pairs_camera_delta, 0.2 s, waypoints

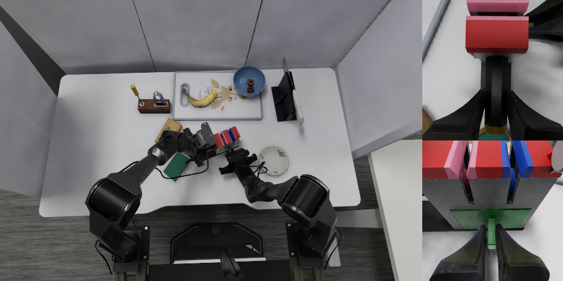R 76 47 1002, -32 -55 77, 92 -37 12, 9. L -36 34 960, 32 15 94, 39 88 -27, 25. Camera 998, 0 -30 -95

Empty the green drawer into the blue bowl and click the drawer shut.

R: position x=-2 y=-5 z=+2 rotation rx=-0.2 ry=+0.0 rz=+0.0 grip=-9 | L: position x=+0 y=+1 z=+1 rotation rx=+0.0 ry=-0.1 rz=+0.3 grip=-25
